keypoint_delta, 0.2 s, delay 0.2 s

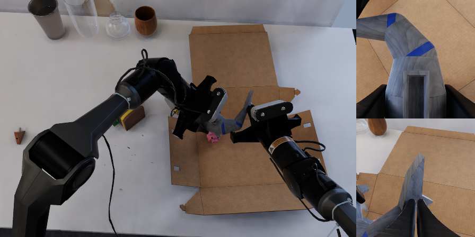R 192 689 358, -25 46 85, 96 0 28, 1. L 90 725 351, 56 83 -7, -50 27 -82, 54. Camera 857, 2 90 44, 100 -2 0

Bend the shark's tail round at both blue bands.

R499498502503496502495496500 L500500500508495513492504487
